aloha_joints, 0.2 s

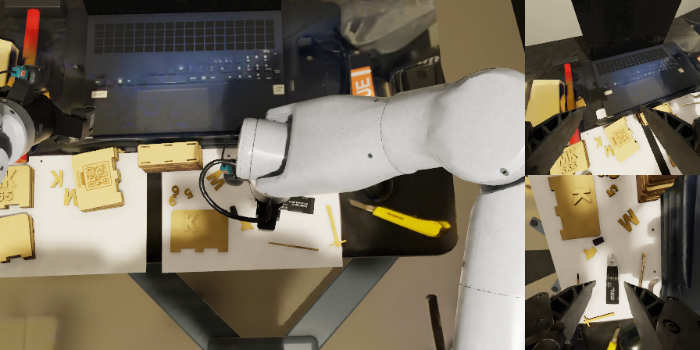R joints 12 -81 -49 -98 98 42 1, 332 -19 57, 1 1 -100, 99 -17 0, 40. L joints 69 -16 -59 -112 -90 52 19, 449 284 183, 52 -18 -83, -29 -96 2, 83. Camera 104 2 1092, 25 -1 -97, -3 -100 0
[1.199, -0.273, -1.031, -1.949, -1.574, 0.905, 0.328, 1.00, 0.213, -1.405, -0.859, -1.713, 1.704, 0.730, 0.016, 0.48]

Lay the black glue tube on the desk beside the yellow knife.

[1.199, -0.273, -1.031, -1.949, -1.574, 0.905, 0.328, 1.00, 0.206, -1.419, -0.861, -1.699, 1.698, 0.730, 0.023, 0.48]
